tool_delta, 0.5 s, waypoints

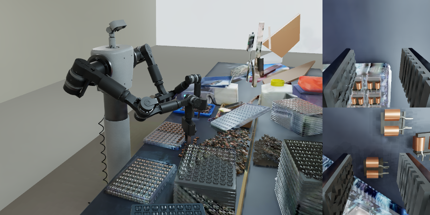R 170 836 1678, 1 100 0, 25 0 -97, 33. L 253 783 1964, -1 100 -1, 89 0 -45, 33. Camera 874, 0 34 94, 100 0 0

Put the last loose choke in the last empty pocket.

R500500516500499500499 L500500500500500500499
